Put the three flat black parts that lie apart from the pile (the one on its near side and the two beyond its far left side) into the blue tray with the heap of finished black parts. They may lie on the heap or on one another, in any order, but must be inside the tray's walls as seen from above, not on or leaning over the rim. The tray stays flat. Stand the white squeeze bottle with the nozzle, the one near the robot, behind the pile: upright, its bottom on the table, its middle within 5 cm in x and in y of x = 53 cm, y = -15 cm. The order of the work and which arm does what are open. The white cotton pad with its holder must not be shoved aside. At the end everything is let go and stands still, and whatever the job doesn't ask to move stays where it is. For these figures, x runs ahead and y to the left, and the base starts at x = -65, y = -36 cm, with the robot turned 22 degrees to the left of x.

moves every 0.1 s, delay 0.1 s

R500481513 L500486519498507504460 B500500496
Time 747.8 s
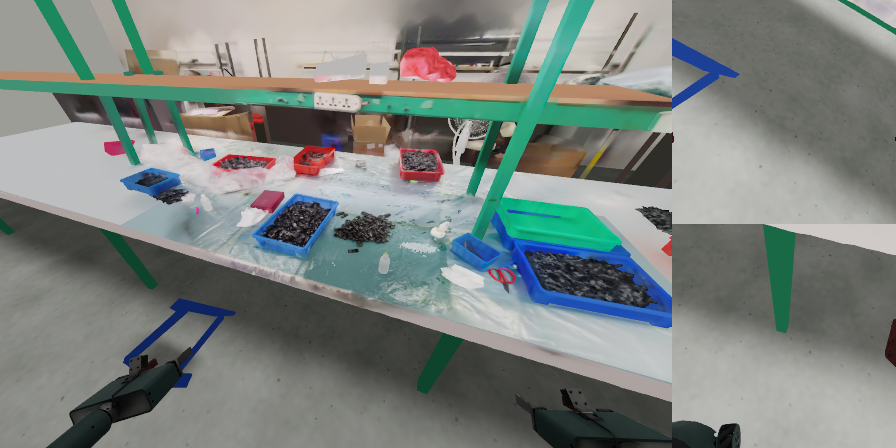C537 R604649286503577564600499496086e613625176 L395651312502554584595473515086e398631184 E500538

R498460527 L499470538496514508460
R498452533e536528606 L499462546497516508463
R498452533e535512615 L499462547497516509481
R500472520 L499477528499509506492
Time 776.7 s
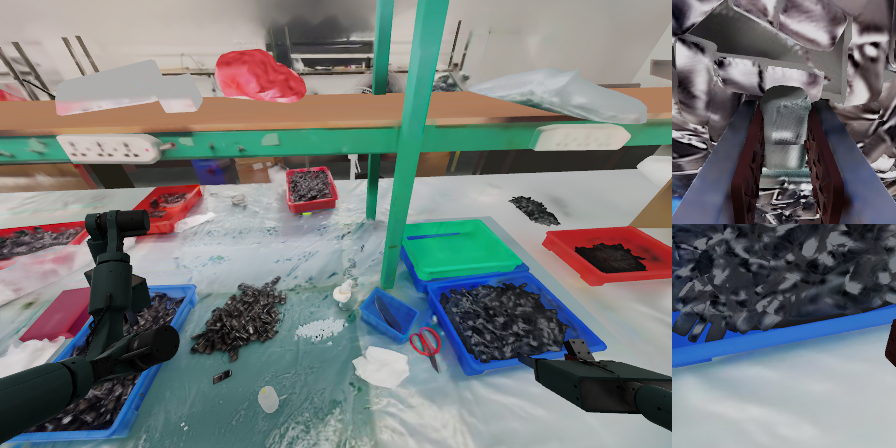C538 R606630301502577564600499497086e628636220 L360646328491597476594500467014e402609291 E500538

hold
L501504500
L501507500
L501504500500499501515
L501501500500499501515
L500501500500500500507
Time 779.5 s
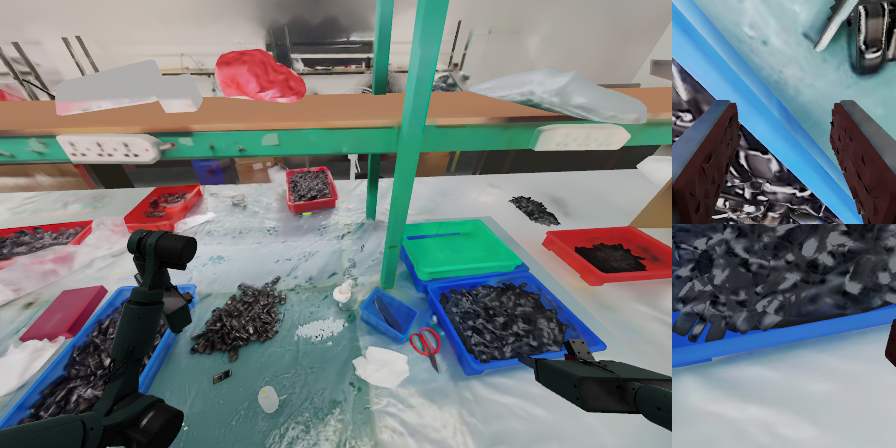C538 R606630301502577564600499497086e628636220 L395645324482598497577512438034e407626275 E500538

L559513463500518491500e510520470
L552511462500516491500e510517472
L542508466499513492500e508513476
L531505472499510493500e506509483
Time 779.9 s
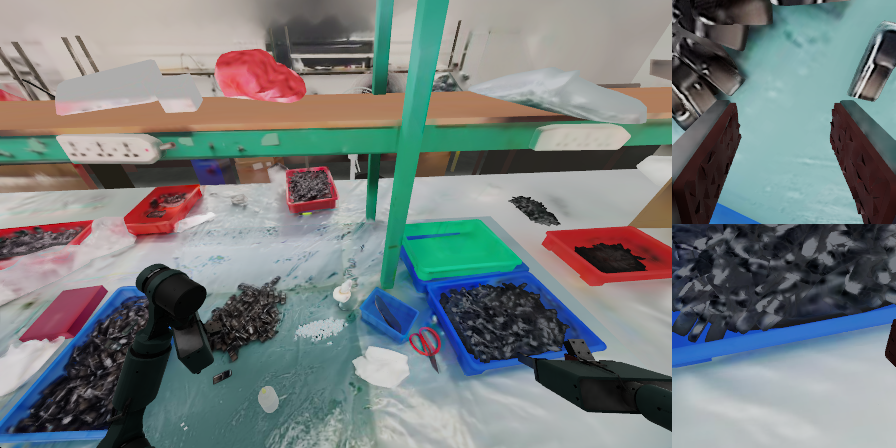C538 R606630301502577564600499497086e628636220 L419650308495600501560504420034e411634264 E500538

L517502483499506496500e504505489
L506501493e502502496
L502501499
hold
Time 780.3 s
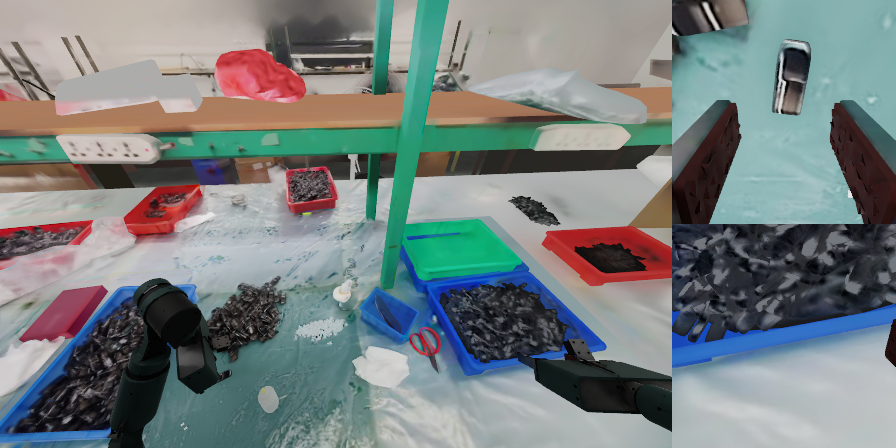C538 R606630301502577564600499497086e628636220 L425651302500600500554500416034e412636259 E500538

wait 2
L502506499
L503512499500502500500
L503513498
L502508499
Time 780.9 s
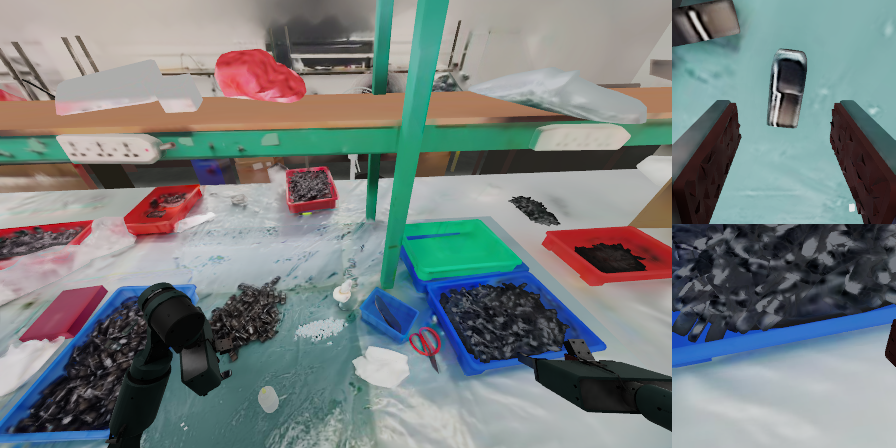C538 R606630301502577564600499497086e628636220 L427654302501600501553500415034e412637257 E500538

L501509499
L500513500
L500514500
L500513499
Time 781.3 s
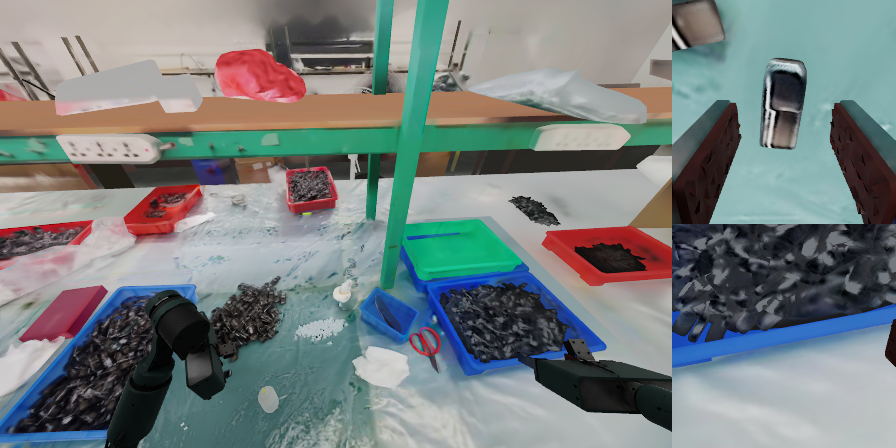C538 R606630301502577564600499497086e628636220 L427658302501600501552500415034e410638254 E500538

L500509499
L500507499
L500504500500501499475e493501499
L500501500500501499475e495500500
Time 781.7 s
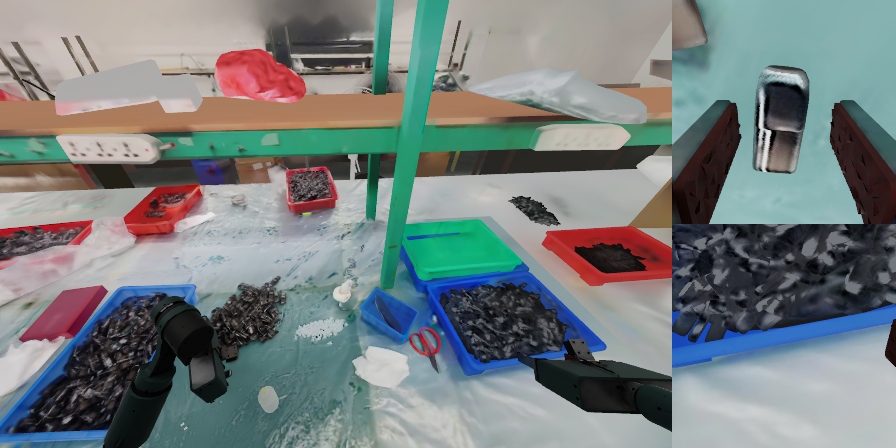C538 R606630301502577564600499497086e628636220 L427662302501600501552500414027e409639252 E500538

L500500500500500500488
L500500500500500500495
hold
hold
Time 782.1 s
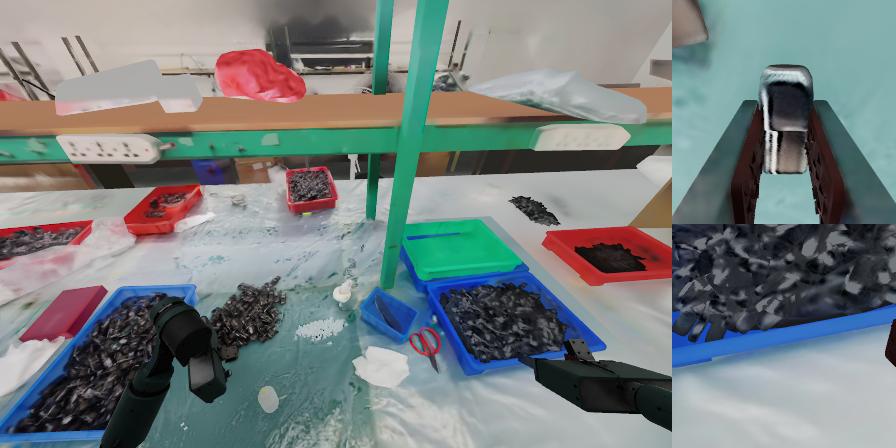C538 R606630301502577564600499497086e628636220 L427662302501600501552500414014e407639252 E500538

L500482500500500500504
L500464499
L501457501
Re500500501 L501475502e505490520
L501474502
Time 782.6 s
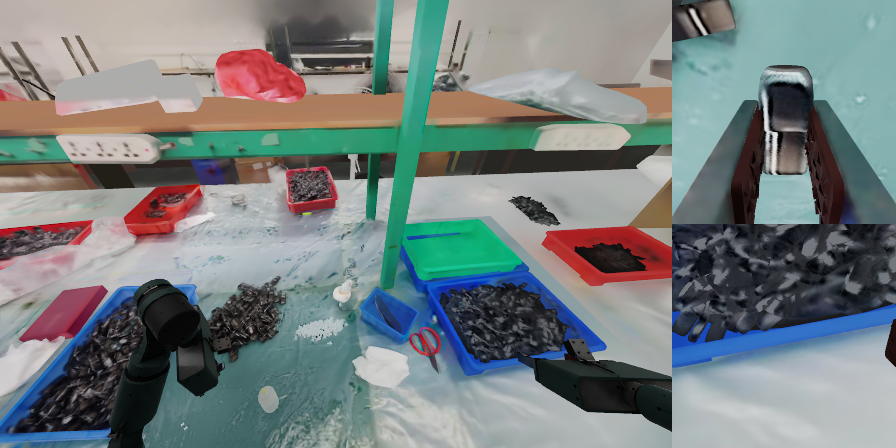C538 R606630301502577564600499497086e628636220 L427649302501600500552500414014e413636260 E500538

L499480500
L500493501
hold
hold
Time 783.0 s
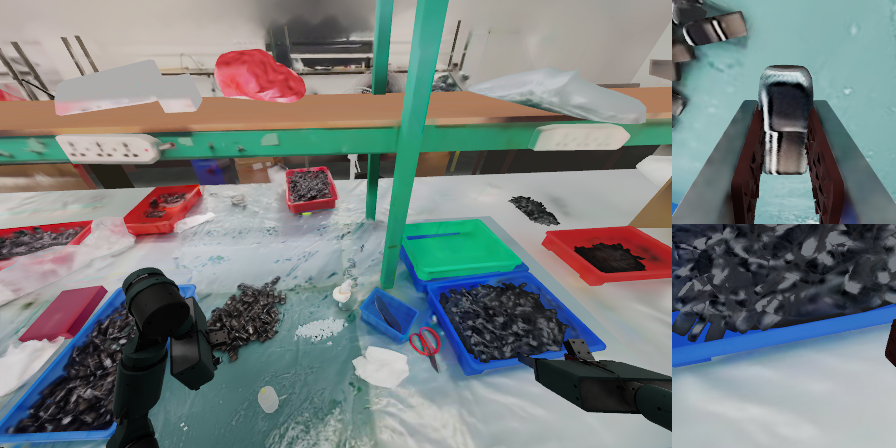C538 R606630301502577564600499497086e628636220 L427643302501600501551500414014e414633265 E500538

hold
L496501502500498501500e498500501
L485503508499494502500e492499503
L470504515499489502500e483498506
L456504519499485503500e476496508
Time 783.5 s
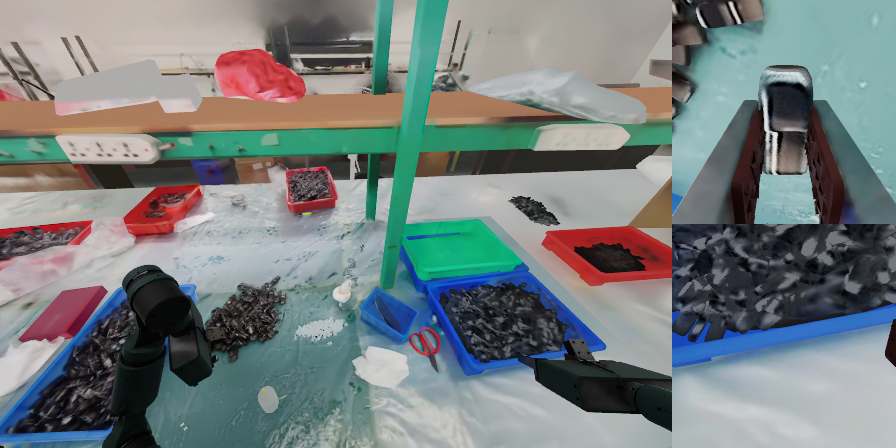C538 R606630301502577564600499497086e628636220 L422644304499600500557500418014e411633266 E500538

L445504521499481503500e472495510
L438502522499478502500e469493510
L435498519500478500500e468491510
L436496516502478499500e470490509
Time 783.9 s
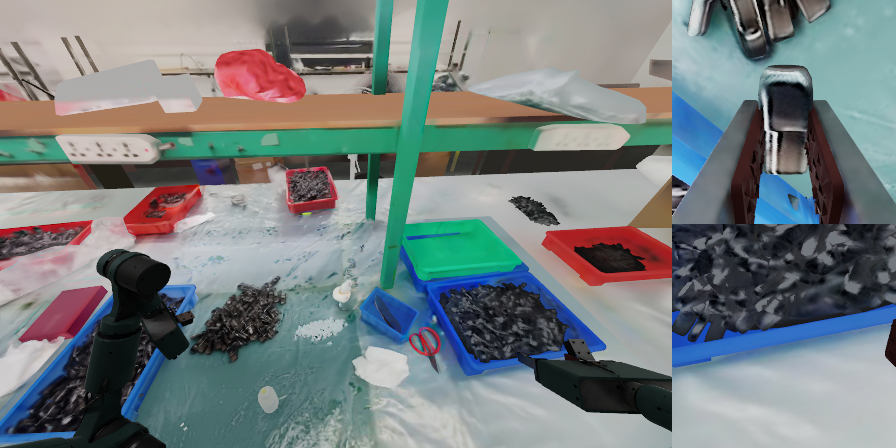C538 R606630301502577564600499497086e628636220 L398646313497600497579501438013e400630270 E500538

L440495512502479499500e473490507
L449494507502482498500e477491506
L461494504503487498500e483493504
L477496503502493499500e490495502
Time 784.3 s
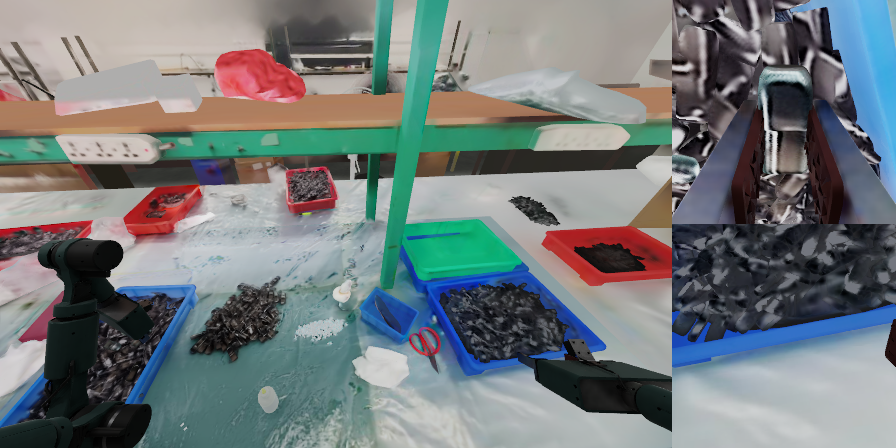C538 R606630301502577564600499497086e628636220 L374644318499600499593500464013e389627273 E500538

L492498501e496498501
hold
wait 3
L500506501
L500511501
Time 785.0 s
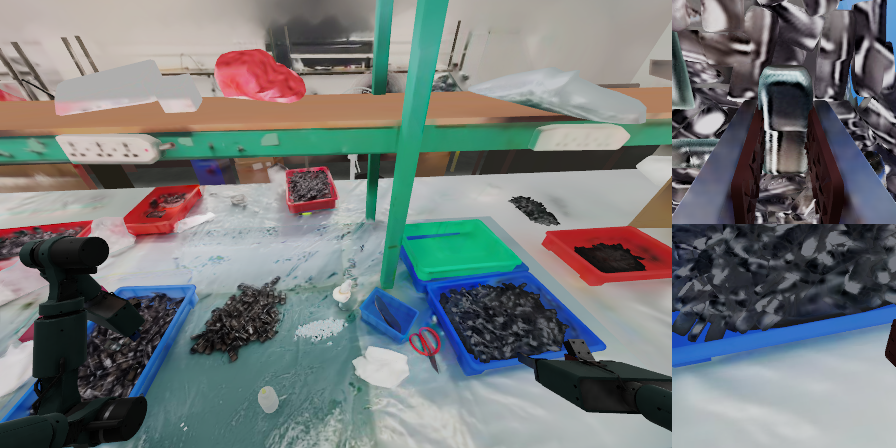C538 R606630301502577564600499497086e628636220 L371643319500600501595500468014e387626273 E500538

L500511500
L500510499
L500507500
L500503500500500500515
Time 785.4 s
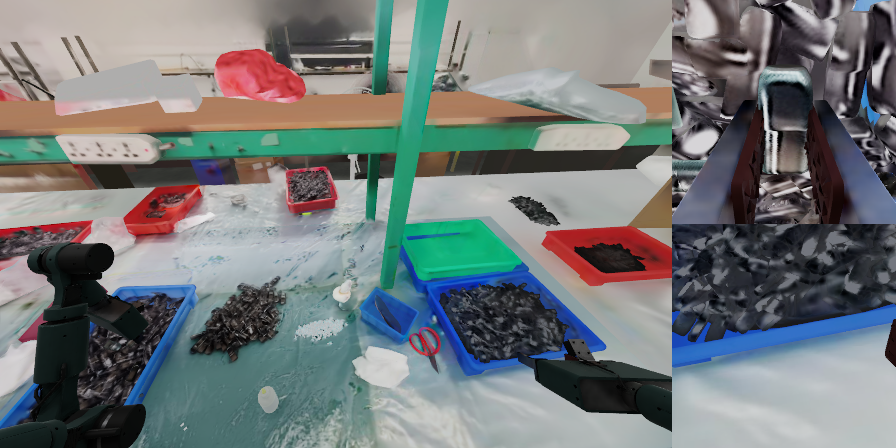C538 R606630301502577564600499497086e628636220 L370647319500600501595500468014e387627271 E500538

L500500500500499500515
L500500500500500500506
hold
hold
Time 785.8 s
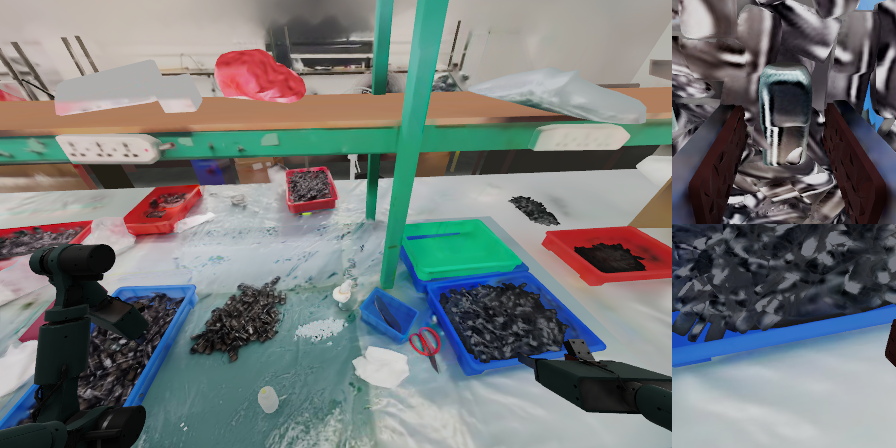C538 R606630301502577564600499497086e628636220 L370648319500600501595500468028e387627271 E500538

hold
L500492500
L500484500
L500480500500500500538
L500478500500500500538
L500487501500500500523
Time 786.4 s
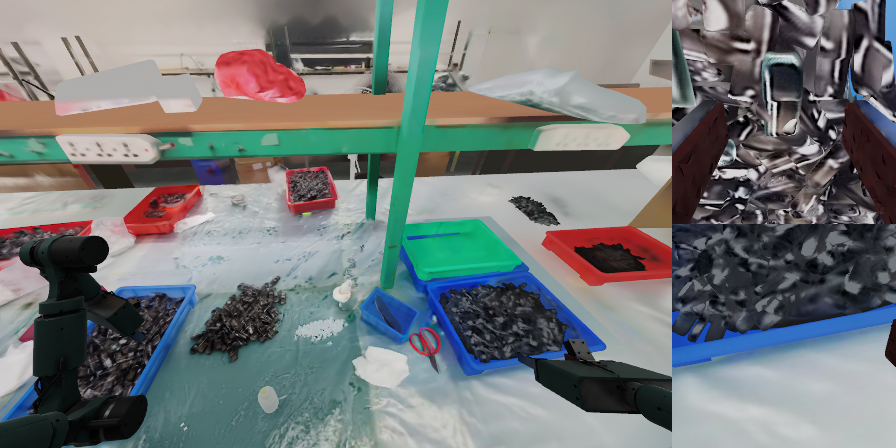C538 R606630301502577564600499497086e628636220 L370642318500600500595500468052e387625274 E500538

L500497501
hold
hold
L509502501501504499500e503503498
L532507503503516495500e509509493
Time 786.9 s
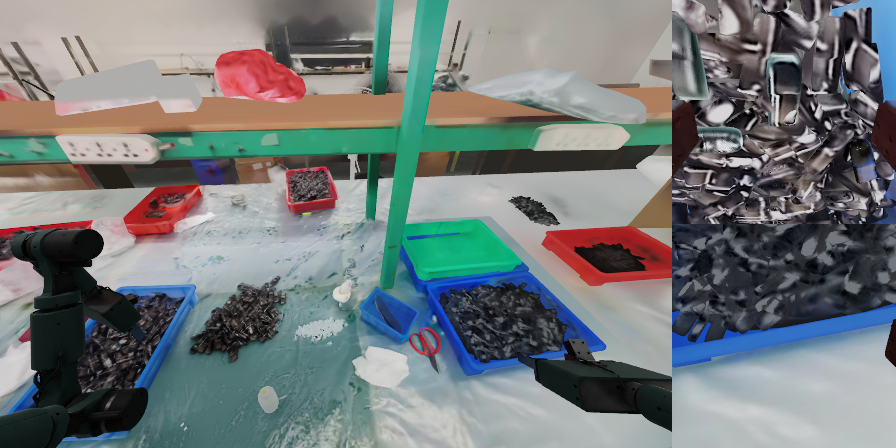C538 R606630301502577564600499497086e628636220 L371639319500600501594500467066e387624275 E500538

L562513501506531490500e517515485
L588514492509543485500e525520478
L606510478510550480500e529522473
L613501463511551477500e531520471
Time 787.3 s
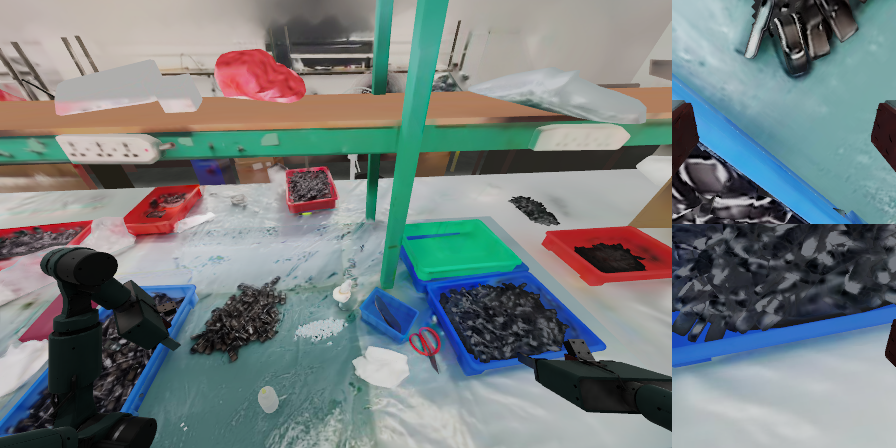C538 R606630301502577564600499497086e628636220 L401644316521598506564491423066e395630268 E500538

L607491450512548475500e531518470
L591482445511542475500e528514472
L566480450508532479500e522509478
L537486468505519487500e513505486
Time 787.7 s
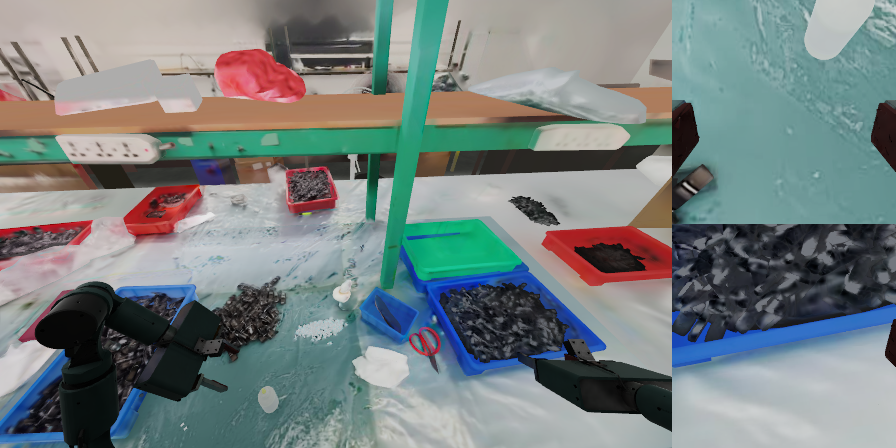C538 R606630301502577564600499497086e628636220 L443639296556583495498496400066e406637257 E500538

L513495488502506496500e505502494
L502500497
hold
hold
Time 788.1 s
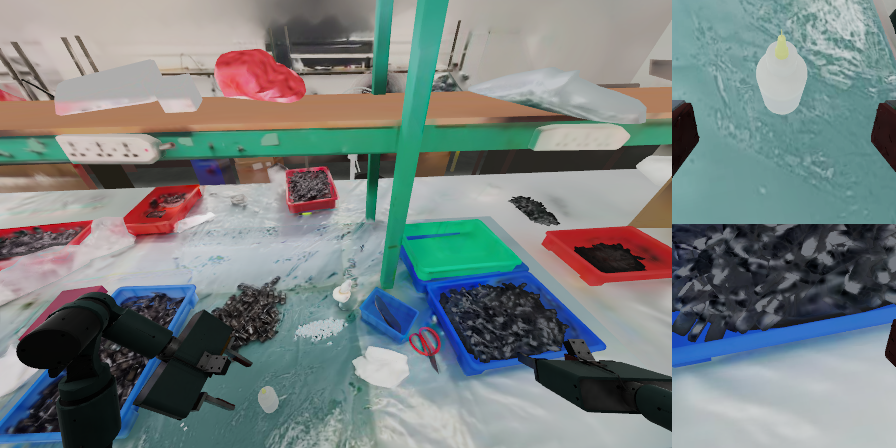C538 R606630301502577564600499497086e628636220 L449636290561579491486500401066e409638254 E500538

hold
L504504500
L508508500
L509510500
L509511500
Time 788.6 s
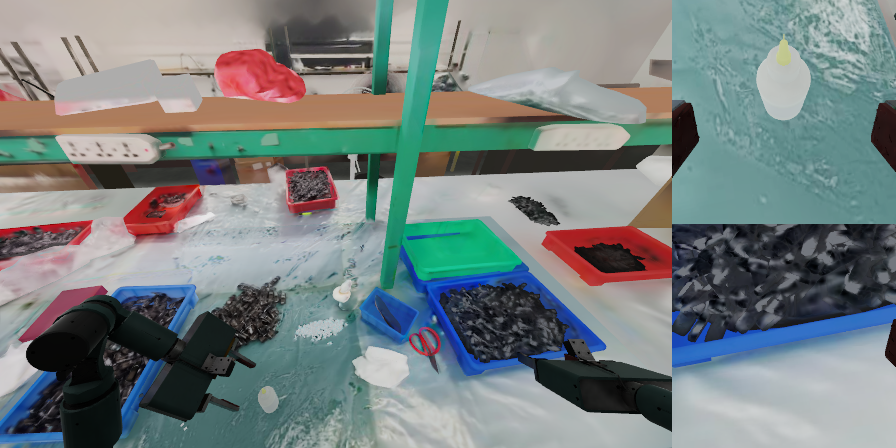C538 R606630301502577564600499497086e628636220 L452638290561579492487500401066e409639252 E500538

L510510499e495504491
L510510499e496503492
L508511499
L508511498
